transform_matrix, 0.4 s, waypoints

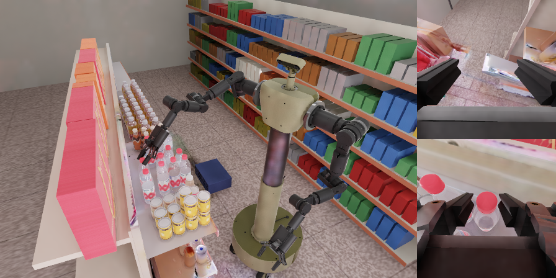R 861 -277 216, 72 3 -69, 5 -100 1, 40. L 591 398 -146, 74 -2 -68, 1 -100 4, 78. Base. Camera 1262 793 1096, -51 -65 -56, -78 62 0
right matrix: 0.688 0.046 0.724 0.861 0.036 -0.999 0.030 -0.277 0.725 0.005 -0.689 0.216; gripper: 0.040
left matrix: 0.678 0.011 0.735 0.591 0.033 -0.999 -0.016 0.398 0.735 0.035 -0.678 -0.146; gripper: 0.078
base: 0.000 0.000 0.000

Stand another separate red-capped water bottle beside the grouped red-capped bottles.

right matrix: 0.694 0.036 0.719 0.846 0.030 -0.999 0.022 -0.282 0.719 0.007 -0.695 0.253; gripper: 0.052
left matrix: 0.676 0.011 0.737 0.591 0.034 -0.999 -0.017 0.397 0.736 0.037 -0.676 -0.146
base: 0.000 0.000 -0.001
